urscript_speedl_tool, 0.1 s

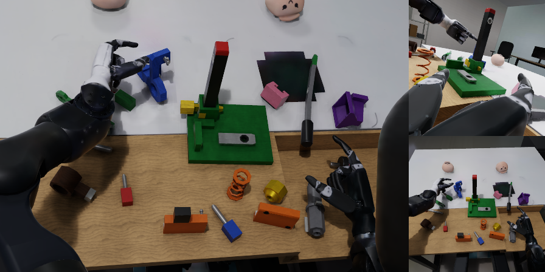R 331 767 457, -86 -19 47, 50 -26 82, 87, tips -2 76 172, -6 180 180, -16 93 120, -33 96 122, -55 97 120. L -35 716 650, 83 24 50, -54 11 83, 37, tips -1 108 159, -1 167 168, 8 104 106, 27 105 107, 46 109 110. Camera 849, 11 83 54, 99 -13 0

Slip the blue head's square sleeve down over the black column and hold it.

speedl(in_tool([0.000, 0.000, 0.000, 0.00, 0.00, 0.00]), a=5) # right
rq_move(0) # right
set_thumb([0.000, 0.000, 0.000]) # right
set_index([0.000, 0.000, 0.000]) # right
set_middle([0.000, 0.000, 0.000]) # right
set_ring([0.000, 0.000, 0.000]) # right
set_little([0.000, 0.000, 0.000]) # right
speedl(in_tool([0.000, 0.000, 0.000, 0.00, 0.00, 0.00]), a=5) # left
rq_move(134) # left
set_thumb([0.000, 0.000, 0.000]) # left
set_index([0.000, 0.000, 0.000]) # left
set_middle([0.000, 0.000, 0.000]) # left
set_ring([0.000, 0.000, 0.000]) # left
set_little([0.000, 0.000, 0.000]) # left
